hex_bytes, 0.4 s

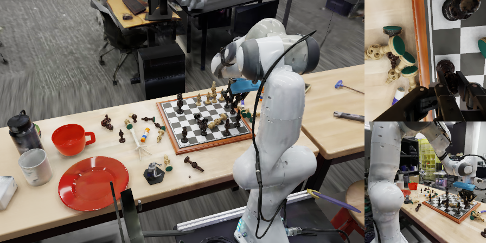R 244 893 1182, 0 100 0, -97 0 -23, 21. Camera 965, 0 64 77, 100 0 0

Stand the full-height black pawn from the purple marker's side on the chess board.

8038017F8800800800FFE
